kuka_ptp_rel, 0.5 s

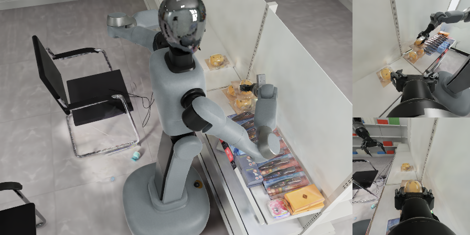R joints -15 74 -43 82 36 -31 -29, 471 225 153, 10 82 -57, 99 -12 -1, 71. L joints 150 -39 -99 -98 -42 2 67, 260 503 212, 53 -52 -67, -70 -72 -1, 102. Camera -308 -945 1432, 19 62 -76, 96 -29 0

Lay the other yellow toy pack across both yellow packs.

R: PTP_REL {A1 3.08, A2 2.77, A3 -4.98, A4 -5.53, A5 2.78, A6 4.28, A7 -0.62}
R: GRIP(63.0)
